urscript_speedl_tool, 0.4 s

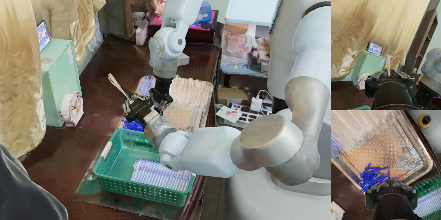R -27 904 1044, -13 99 -11, 66 0 -75, 3. L -132 714 966, -56 -4 83, 78 -38 51, 9. Camera 954, 0 63 77, 100 0 0

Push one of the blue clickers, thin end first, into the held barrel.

speedl(in_tool([-0.004, -0.005, -0.062, 0.00, -0.01, 0.00]), a=5) # right
rq_move(255) # right
speedl(in_tool([0.000, 0.000, 0.000, 0.00, 0.00, 0.00]), a=5) # left
rq_move(255) # left
